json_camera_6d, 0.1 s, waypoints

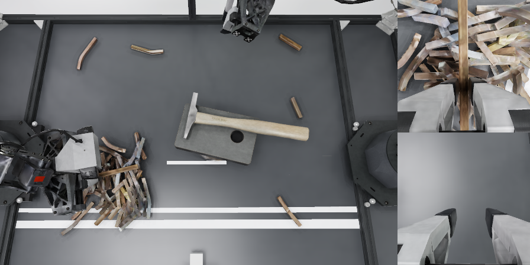R 59 -246 643, -49 19 85, 14 -95 29, 27. L -217 90 609, 36 20 91, 22 93 -29, 9. Camera 704, -1 -29 -96
{"right": {"position": [0.059, -0.246, 0.643], "rotation": [-0.859, -0.258, -0.443, 0.137, -0.948, 0.287], "gripper": 0.027}, "left": {"position": [-0.217, 0.090, 0.609], "rotation": [0.906, -0.309, -0.288, 0.223, 0.929, -0.294], "gripper": 0.009}}

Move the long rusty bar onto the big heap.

{"right": {"position": [0.059, -0.246, 0.644], "rotation": [-0.858, -0.258, -0.444, 0.137, -0.948, 0.286], "gripper": 0.028}, "left": {"position": [-0.217, 0.092, 0.615], "rotation": [0.907, -0.310, -0.285, 0.226, 0.929, -0.292], "gripper": 0.000}}
